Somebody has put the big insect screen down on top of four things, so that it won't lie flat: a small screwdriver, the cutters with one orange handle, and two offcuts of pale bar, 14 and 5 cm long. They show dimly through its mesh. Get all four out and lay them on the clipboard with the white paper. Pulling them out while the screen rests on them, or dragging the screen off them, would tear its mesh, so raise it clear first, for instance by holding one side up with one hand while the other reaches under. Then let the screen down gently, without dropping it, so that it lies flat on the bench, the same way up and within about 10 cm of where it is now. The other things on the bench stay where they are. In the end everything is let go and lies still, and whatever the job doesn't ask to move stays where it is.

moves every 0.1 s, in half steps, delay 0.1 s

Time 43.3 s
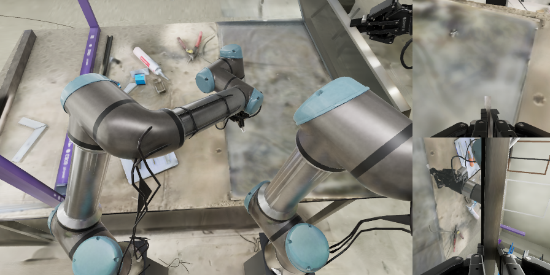C558 R599601400421544543450414496019 L529709394519594470407508463008

L252494535500490498492
L252494534500490498492
L250494533500492498492
L250494533500492500492
L250494533502494500492
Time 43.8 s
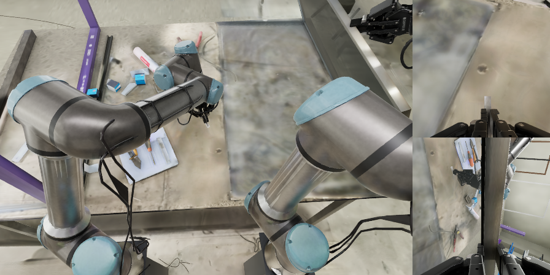C558 R599601400421544543450414496019 L492709399521593471409508459008

L250494533
L254506532
L256516532
L293552527
L330586521
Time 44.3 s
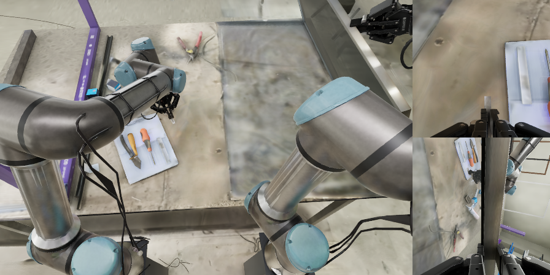C558 R599601400421544543450414496019 L452711405522594473410508457008

L385604514
L428610509
L459592505
L478572501
L488546500
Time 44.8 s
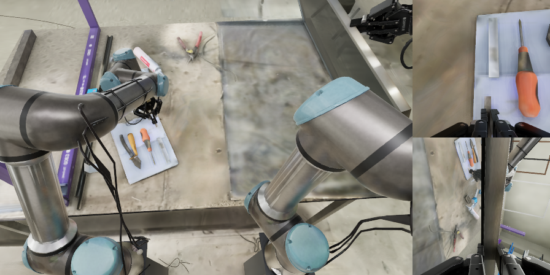C558 R599601400421544543450414496019 L441724406522594472410508457008

L494528499
L496514500
L498506500
hold
hold
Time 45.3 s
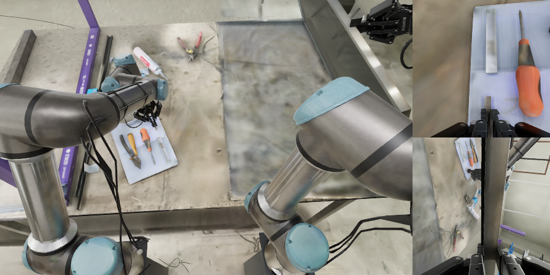C558 R599601400421544543450414496019 L441727406522594472410508457008

hold
R488506499500500496490 L498500500500498500520
R478512497 L500500500500498500520
R450528496501500488490 L500500500500498500520
R428542493502500484490 L500500500500500500520
R394568491501500476490 L500486502500500500509
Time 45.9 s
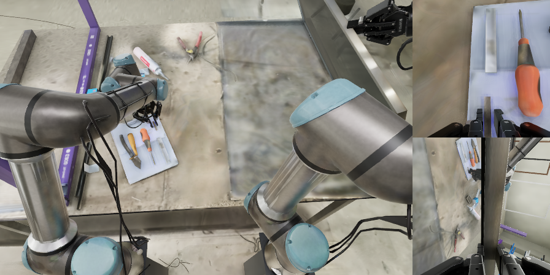C558 R594604399423547544446416495019 L441727406522594473410508457028

R370588490502500470490 L500472502
R346612487502500464490 L496438503
R333632485503500458490 L493404507
R327650482503500456490 L484362512
R327660482506500454490 L476330515
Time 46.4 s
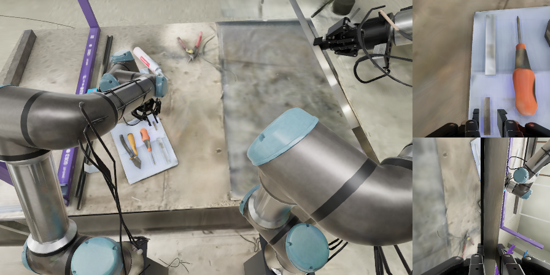C558 R572621398433560544431427494019 L440718407522594472410508456028

R333672483506502454490 L462312515
R339680484506502454490 L452302516
R349688485506502454490 L448314516
R357694484506502454490 L444328515
R367700485506500454490 L450358512
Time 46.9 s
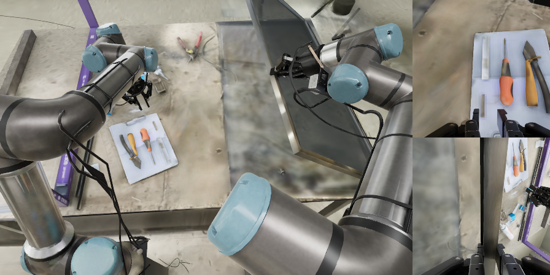C558 R550646396447572545417444493019 L434693409522594472410508456028

R375706486506500454490 L456382511
R387712488506500454490 L467414506
R397716489506500454490 L477438505
R409722489506500454490 L486460502
R419724490506502454490 L492474501
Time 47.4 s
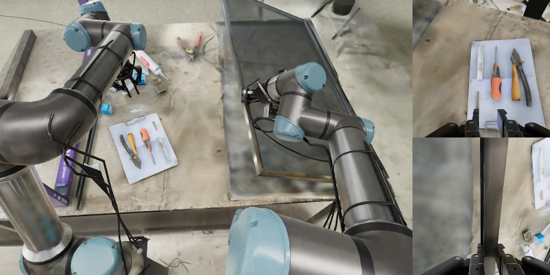C558 R532678395466582546406466492019 L428679410522594472410508456028

R433720490506502454490 L496484501
R443714491505502456490 L498490502
R457696491505500460490 L498492502
R467678492504500464490 L500494500
R479652493504500470490
